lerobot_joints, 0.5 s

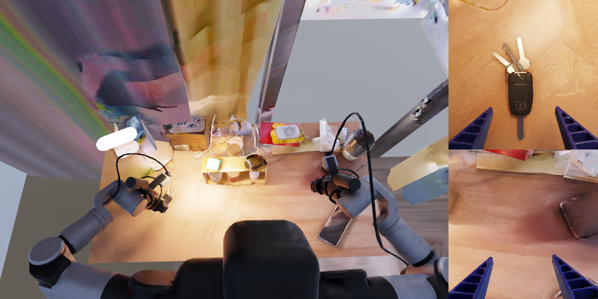R joints -9 -70 8 -127 -54 70 -59, 375 -319 178, 49 9 -87, 18 -98 0, 65. L joints -29 80 -48 -107 71 49 95, 341 312 78, 22 -21 -95, -67 -74 0, 70. Camera 67 40 1239, 39 1 -92, -2 -100 -2
{"right_j1.pos": -8.5, "right_j2.pos": -69.7, "right_j3.pos": 8.3, "right_j4.pos": -126.8, "right_j5.pos": -53.6, "right_j6.pos": 70.4, "right_j7.pos": -58.8, "right_grip.pos": 63, "left_j1.pos": -29.2, "left_j2.pos": 79.5, "left_j3.pos": -47.8, "left_j4.pos": -107.3, "left_j5.pos": 71.5, "left_j6.pos": 49.4, "left_j7.pos": 95.0, "left_grip.pos": 67}

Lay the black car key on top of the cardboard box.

{"right_j1.pos": -8.5, "right_j2.pos": -69.7, "right_j3.pos": 8.3, "right_j4.pos": -126.8, "right_j5.pos": -53.6, "right_j6.pos": 70.4, "right_j7.pos": -58.8, "right_grip.pos": 63, "left_j1.pos": -27.8, "left_j2.pos": 78.0, "left_j3.pos": -48.6, "left_j4.pos": -103.5, "left_j5.pos": 72.2, "left_j6.pos": 46.7, "left_j7.pos": 99.6, "left_grip.pos": 68}
